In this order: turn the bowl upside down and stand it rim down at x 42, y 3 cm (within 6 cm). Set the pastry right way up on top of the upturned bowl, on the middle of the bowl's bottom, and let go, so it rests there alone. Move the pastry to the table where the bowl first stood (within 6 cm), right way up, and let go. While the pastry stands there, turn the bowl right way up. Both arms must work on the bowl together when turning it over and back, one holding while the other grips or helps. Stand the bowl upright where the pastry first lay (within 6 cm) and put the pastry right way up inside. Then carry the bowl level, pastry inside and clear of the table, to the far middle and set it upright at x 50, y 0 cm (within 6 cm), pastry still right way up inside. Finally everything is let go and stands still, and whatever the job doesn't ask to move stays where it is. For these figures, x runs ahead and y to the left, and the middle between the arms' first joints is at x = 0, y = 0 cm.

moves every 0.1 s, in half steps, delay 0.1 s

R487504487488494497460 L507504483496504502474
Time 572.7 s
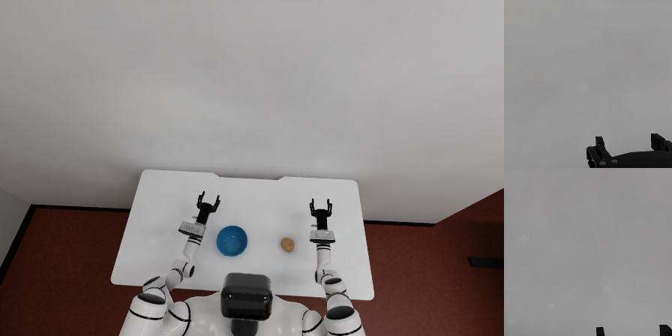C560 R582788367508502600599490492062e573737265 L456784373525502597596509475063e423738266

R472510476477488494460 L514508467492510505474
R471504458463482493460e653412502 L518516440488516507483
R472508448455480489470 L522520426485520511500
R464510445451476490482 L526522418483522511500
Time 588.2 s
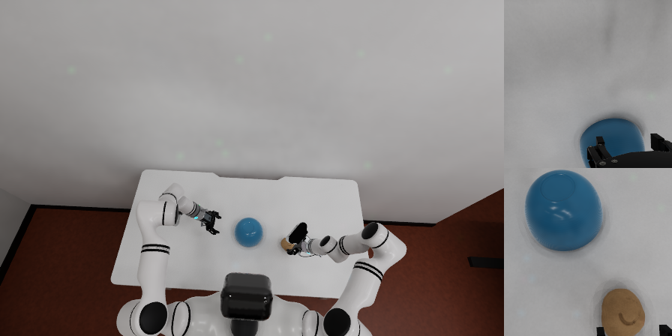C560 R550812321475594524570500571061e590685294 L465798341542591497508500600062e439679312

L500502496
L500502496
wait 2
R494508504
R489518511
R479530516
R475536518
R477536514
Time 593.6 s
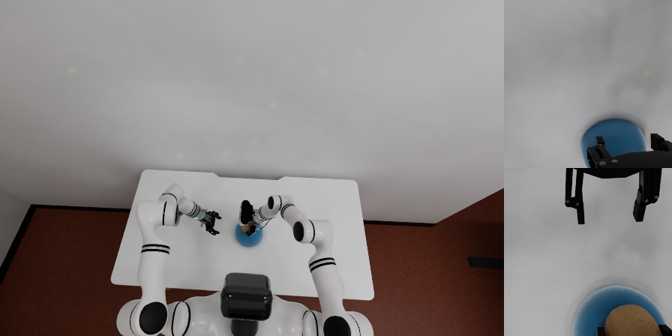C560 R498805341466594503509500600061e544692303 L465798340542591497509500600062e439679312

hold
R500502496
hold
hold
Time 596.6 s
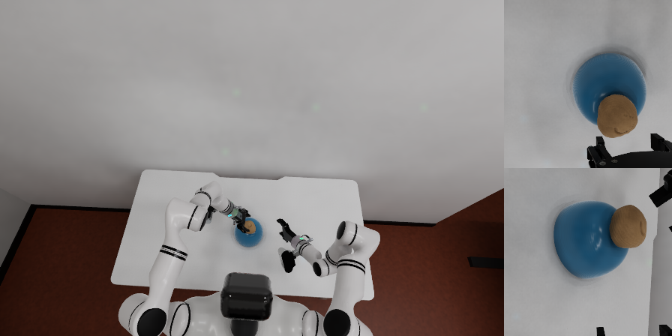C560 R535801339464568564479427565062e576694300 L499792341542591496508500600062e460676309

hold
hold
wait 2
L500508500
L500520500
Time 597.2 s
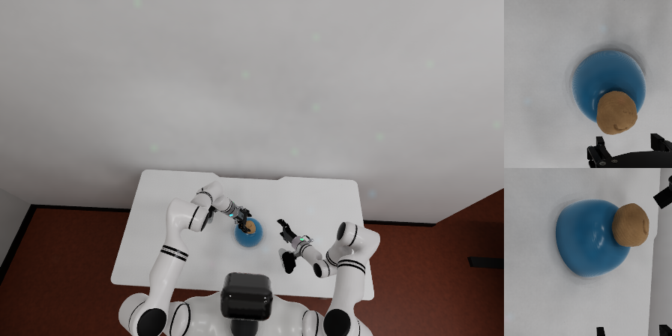C560 R535801339464568564478427565062e577695299 L500792341542591496509500600062e460676308

L498534496
L498542494
L498540494
L500536496
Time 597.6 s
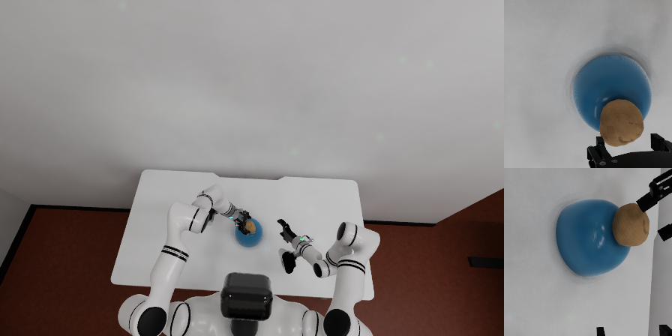C560 R535801339464568564478427565062e577695299 L499798340542591496509500600062e460681309

L500530498
L500528498
L498522500
L498516500
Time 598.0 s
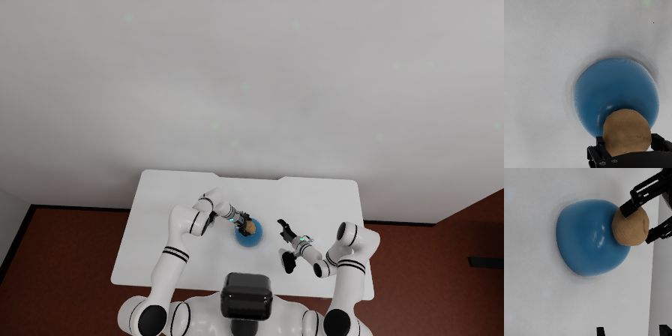C560 R535801339464568564478427565062e577695299 L499804340542591496509500600062e459687308

L498510500500500500481
L500506500500500500481
L500504498500500500487
L498502498500500500492
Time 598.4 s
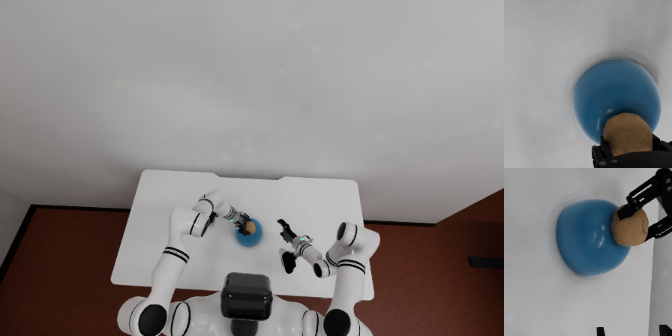C560 R535801339464568564478427565062e577695299 L499805340542591497509500600051e459689308

L498502498498500500492
L500502500498500500492
hold
hold
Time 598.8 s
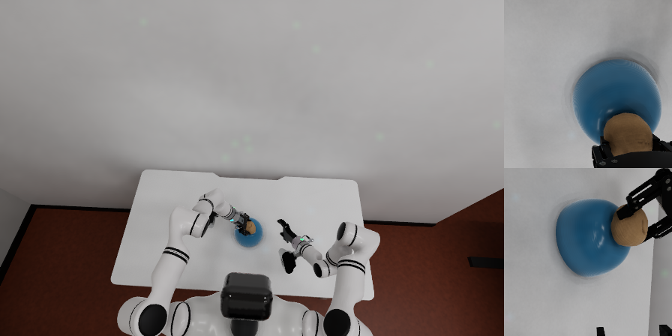C560 R535801339464568564478427565062e577695299 L499805340542590496509500600051e459689308

hold
L498492498
L498482498
L485474481502488500490
L471470464502478500490
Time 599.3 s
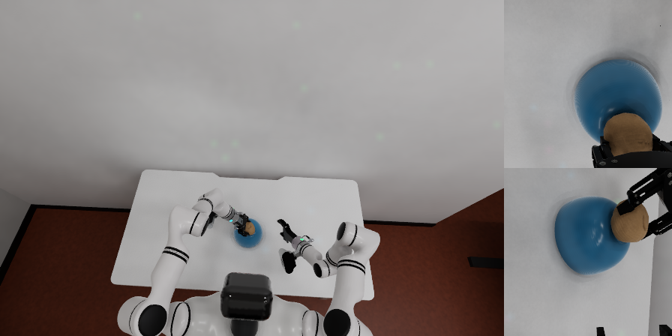C560 R535801339464568564478427565062e577695299 L498804339542591497508500600051e457686309

L447478434498464500490
L434488425500456500490
L438516424496454500490
L451520464494464502490
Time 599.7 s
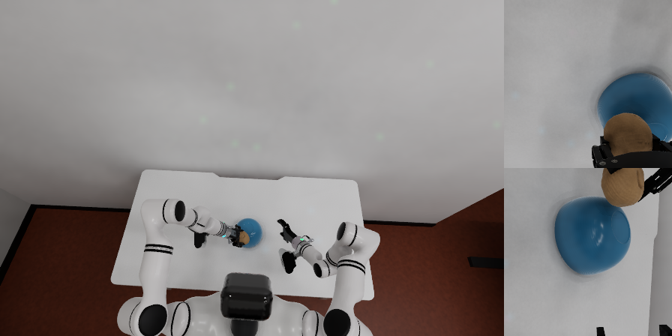C560 R535801339464568564478427565062e577695299 L491802323543590508484499599051e436679310

L444534472496460502490
L460568473500458502490
L467604466498454500490
L482596473498466500490
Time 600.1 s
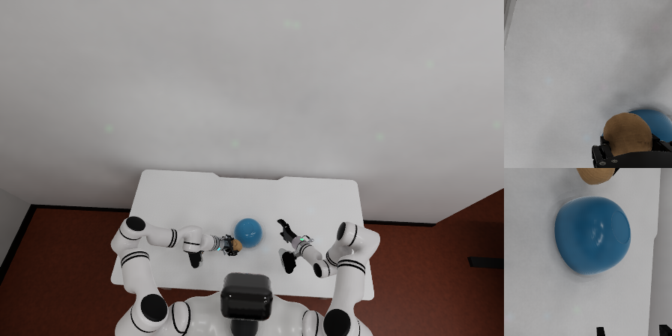C560 R535801339464568564478427565062e577695299 L482811319539590518460499592051e412698302

L492578479498476498490e505576456
L498546494498488498490e513536481
L500526496
L500510504500498500514
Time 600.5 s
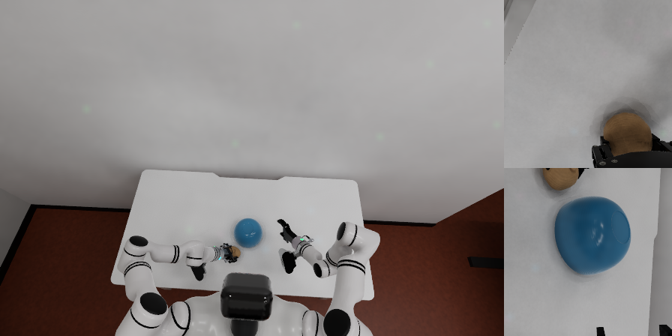C560 R535801339464568564478427565062e577695299 L481825316536591522448500585051e410714293

L498506502500498500512
L498504502500498500509
L498502504
hold
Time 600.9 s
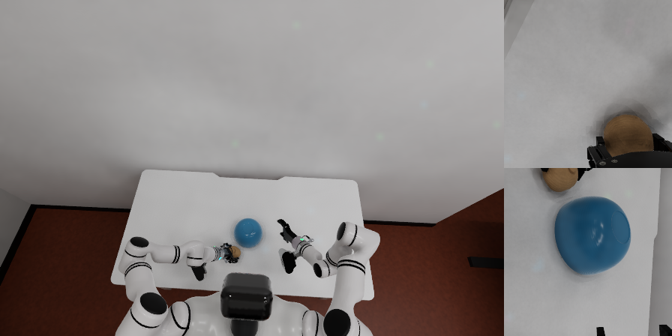C560 R535801339464568564478427565062e577695299 L481825316536591522448500585062e411715293

hold
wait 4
R498502500 L500494500
R496504500 L500486500
R494506500 L500472500
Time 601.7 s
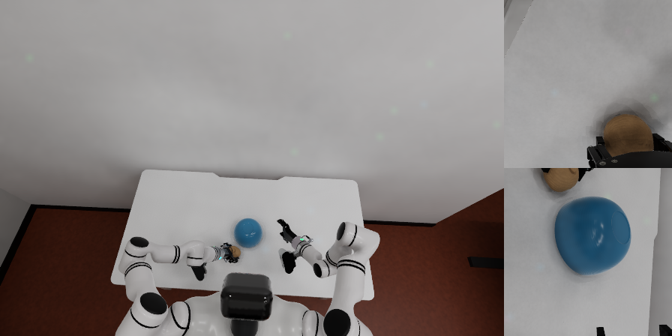C560 R535801339464568564478427565062e576695299 L481825316536591522447500585062e410714293

R494508500 L500460502
R492508501500500500460 L498452504498494498500
R492510501500500500460 L496448506496488494500
R490510501500500500460 L495466516489470487500
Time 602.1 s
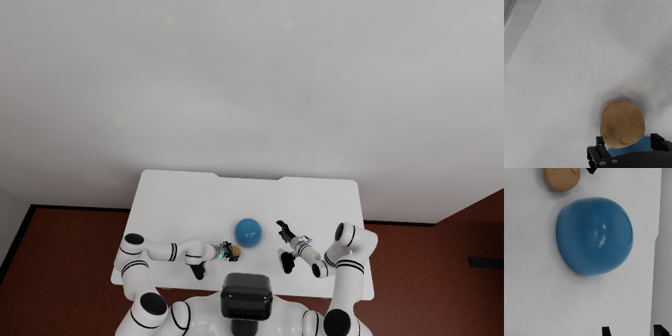C560 R534803340464567565478427564040e575697299 L481817316537590522444502583062e408711294

R488512501500500500470 L492484525483452481500
R486514501500500500483 L490498525476444478500
R486516499 L490504527476440476500e480510477
R484518499 L490504531476438476460
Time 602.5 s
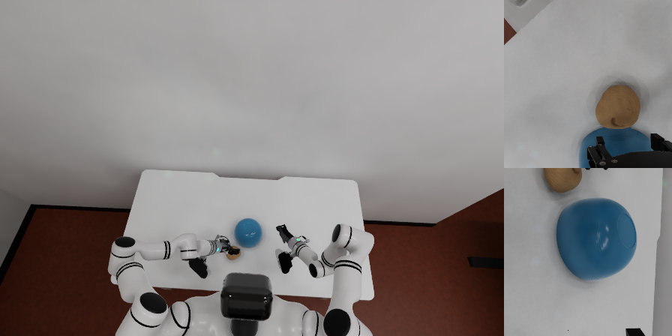C560 R532805340464567565478426564000e574699299 L481813321542588524421522557062e403710291

R482518499 L492504527476442476460
R482518499 L494504527476440474460
R482518499 L494506525476440474470
R484518499 L494506525476440476482
